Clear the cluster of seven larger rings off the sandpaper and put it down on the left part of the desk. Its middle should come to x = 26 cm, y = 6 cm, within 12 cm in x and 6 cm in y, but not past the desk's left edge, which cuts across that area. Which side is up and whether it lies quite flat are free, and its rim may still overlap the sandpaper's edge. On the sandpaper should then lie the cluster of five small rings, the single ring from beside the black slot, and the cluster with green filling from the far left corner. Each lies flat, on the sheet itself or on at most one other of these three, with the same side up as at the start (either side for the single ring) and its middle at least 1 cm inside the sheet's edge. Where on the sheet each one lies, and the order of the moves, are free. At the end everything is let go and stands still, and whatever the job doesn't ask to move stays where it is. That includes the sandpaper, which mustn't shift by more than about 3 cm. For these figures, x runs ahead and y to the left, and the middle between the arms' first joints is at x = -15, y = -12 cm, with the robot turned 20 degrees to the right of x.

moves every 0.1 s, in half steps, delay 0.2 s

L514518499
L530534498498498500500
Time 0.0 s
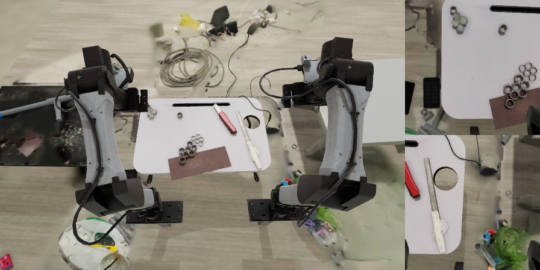C559 R576635362500588547600499503098 L443637358502589545600497501098

L544548495494496500500
L549550493490490499500
L545550493490486501500
L544552495488482501500
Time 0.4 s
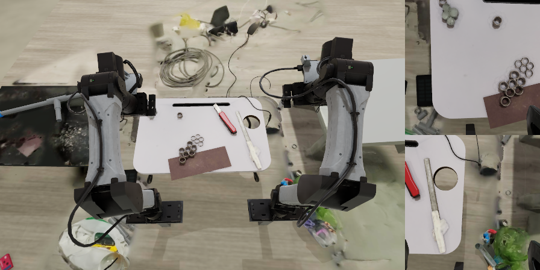C559 R576635362500588547600499503098 L449644357504591540600495500098

L542554495488482501500
L544556497486480501500
L526538500492482501500
L528544502490482501500
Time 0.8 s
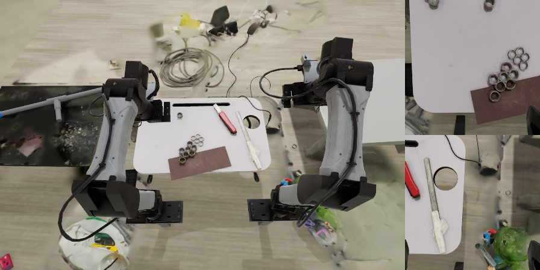C559 R576635362500588547600499503098 L457653356504594533600495503098

L532552502488484501500
L544566499484484501500
L528546500488486501500
L528546500490486501500
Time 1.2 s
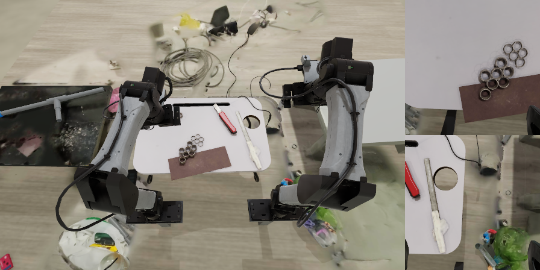C559 R576635362500588547600499503098 L464660355502597526600496508098

L534552502490486501500
L544568499484486501500
L528550500488488503500
L526550500488486501500
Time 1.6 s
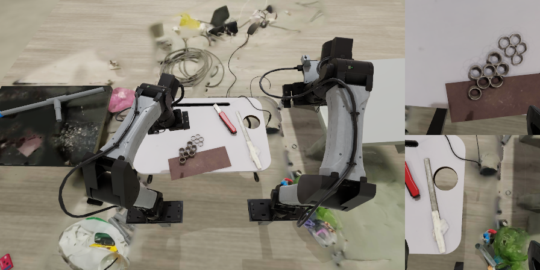C559 R576635362500588547600499503098 L472671355501599517599496514098

L532556500488486499500
L538572498484486501500
L528554496486490499500
L524550496490490499500
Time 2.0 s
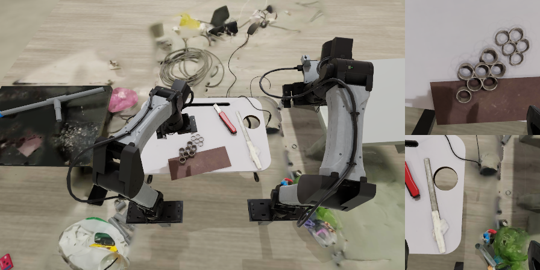C559 R576635362500588547600499503098 L477680355500600509598499519098

L524548498492492497500
L524554496490494497500
L520550493490494497500
L518538495492494497500
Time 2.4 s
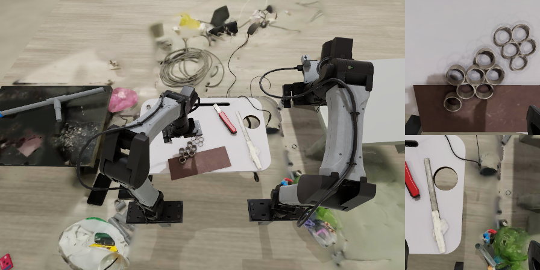C559 R576635362500588547600499503098 L480689355498600503597501523098

L516526495494496496500
L512524497
L510522497
L508524497
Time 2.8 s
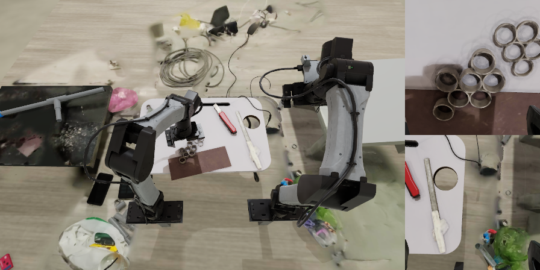C559 R576635362500588547600499503098 L482695355498600500597502526098

L508522497
L508522497
L508522497
L508518497
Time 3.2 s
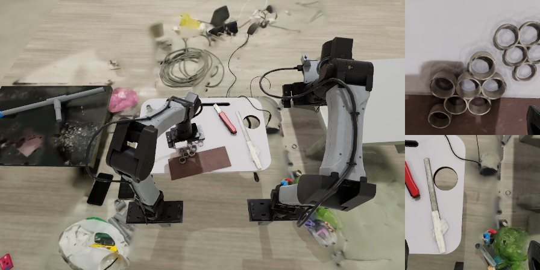C559 R576635362500588547600499503098 L483698355499600500597501526098

L508512497
L508506499
L508506499
L508506499
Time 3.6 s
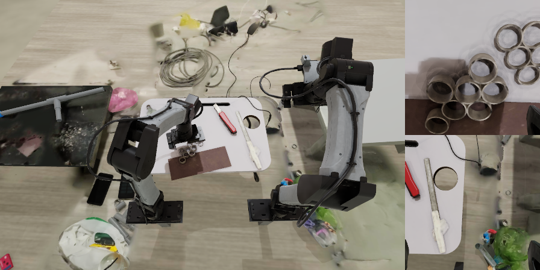C559 R576635362500588547600499503098 L483700354499600499597501526098

L506504498
L504502498
hold
hold
hold
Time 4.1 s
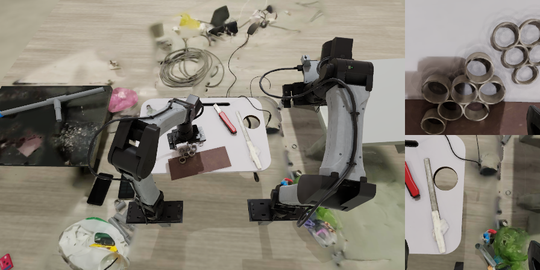C559 R576635362500588547600499503098 L484700354500600499597500526098

hold
L498512498
L496520496500498502500
L494522494
L496520496
L496518500
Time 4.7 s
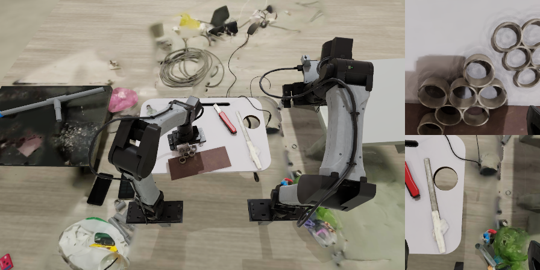C559 R576635362500588547600499503098 L484702354500600499596500526098

L496516500
L496514500
L496512500
L496512500
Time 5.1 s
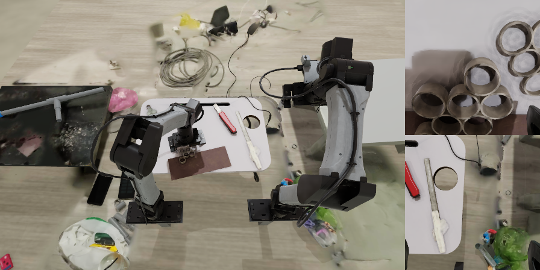C559 R576635362500588547600499503098 L484706354500600499596500527098

L496508500
L498504502
hold
hold
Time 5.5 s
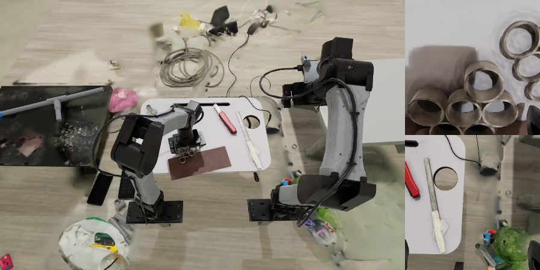C559 R576635362500588547600499503098 L483707353500600498596501527098

L498498504
L498498504
L498498504
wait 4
L500498502500500500460
L500498502500500500460
L500498502500500500460
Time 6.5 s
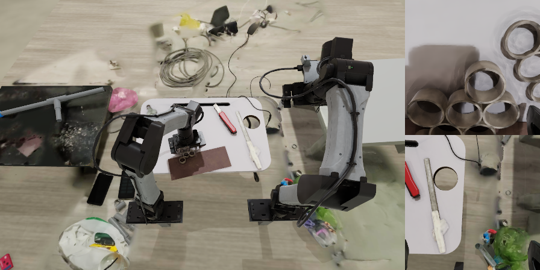C559 R576635362500588547600499503098 L483708353500600498596501527098

L500498502500500500460
L500498502500500500460
L504476506
L505454510
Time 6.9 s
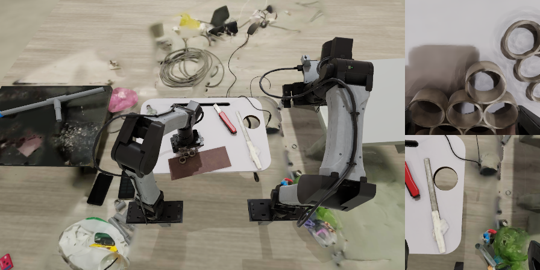C559 R576635362500588547600499503098 L483708353500600498596501527080

L490426533
L471410552508498497490
L448428561510498495490
L436450560510500495490
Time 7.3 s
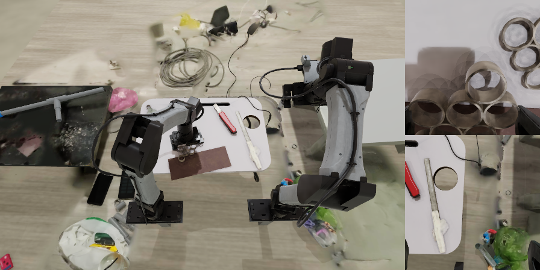C559 R576635362500588547600499503098 L482702354498600494596503527080

L428466551508504497490
L453476537506506498490
L452484535504506498490
L442492536
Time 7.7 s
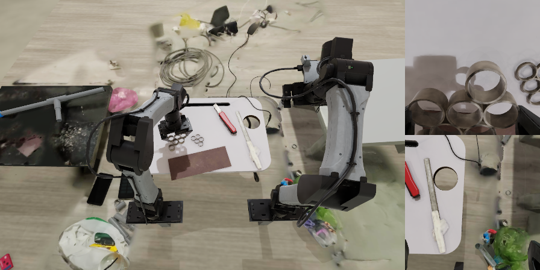C559 R576635362500588547600499503098 L473695362500600498595501532080

L425494543
L448494533
L450494533502506500490
L442496536
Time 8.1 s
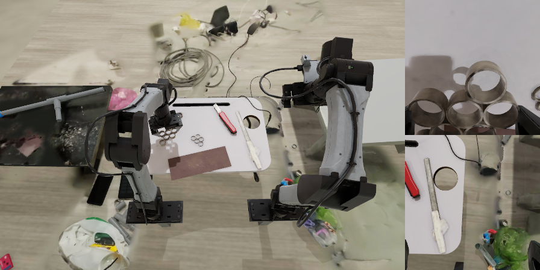C559 R576635362500588547600499503098 L462694368500600499595500532080

L425498543502502500490
L446498531
L454512529
L458522527
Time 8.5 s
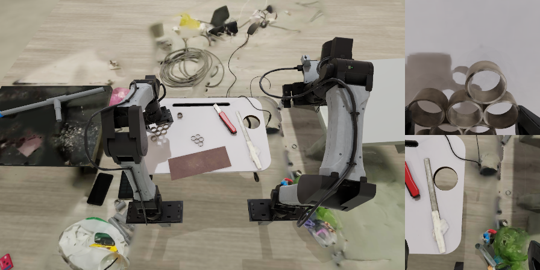C559 R576635362500588547600499503098 L453695373500600499594500533080

L454530527
L456526527502502500490
L470512524
L481510519
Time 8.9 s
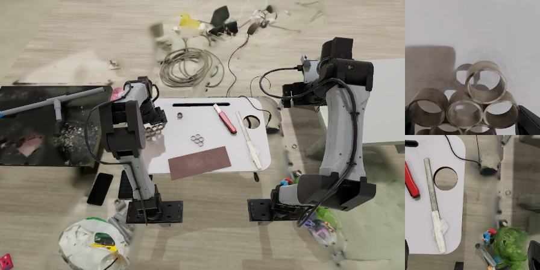C559 R576635362500588547600499503098 L445700376501600497595500533080

L489512517
L489516513
L489520507
L490520503
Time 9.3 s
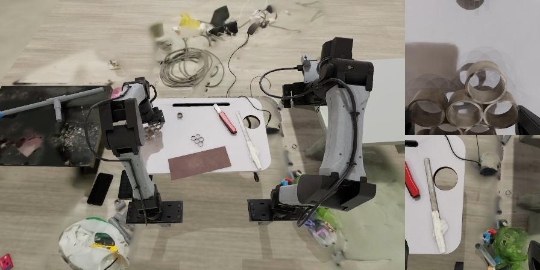C559 R576635362500588547600499503098 L443702378501600498595500532080

L492518497
L494520494
L495524492
L495524490
